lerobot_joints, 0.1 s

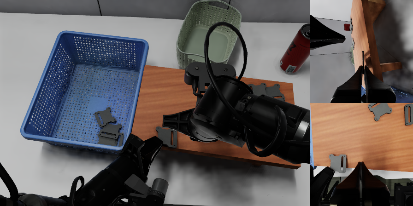R joints 55 92 -70 -17 64 64, 228 -66 182, 31 -1 -95, -3 -100 0, 0. L joints -70 93 -18 -45 -55 103, 204 19 141, 75 -58 -33, -29 16 -94, 3. Camera -2 11 691, 48 2 -88, 5 -100 0
{"right_j1.pos": 54.9, "right_j2.pos": 92.0, "right_j3.pos": -70.3, "right_j4.pos": -17.2, "right_j5.pos": 64.2, "right_j6.pos": 63.8, "right_grip.pos": 0, "left_j1.pos": -70.2, "left_j2.pos": 92.7, "left_j3.pos": -18.1, "left_j4.pos": -44.9, "left_j5.pos": -55.1, "left_j6.pos": 102.6, "left_grip.pos": 3}

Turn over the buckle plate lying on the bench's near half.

{"right_j1.pos": 55.2, "right_j2.pos": 96.1, "right_j3.pos": -74.5, "right_j4.pos": -13.2, "right_j5.pos": 67.8, "right_j6.pos": 67.1, "right_grip.pos": 0, "left_j1.pos": -70.8, "left_j2.pos": 93.5, "left_j3.pos": -17.0, "left_j4.pos": -44.5, "left_j5.pos": -56.7, "left_j6.pos": 102.0, "left_grip.pos": 41}
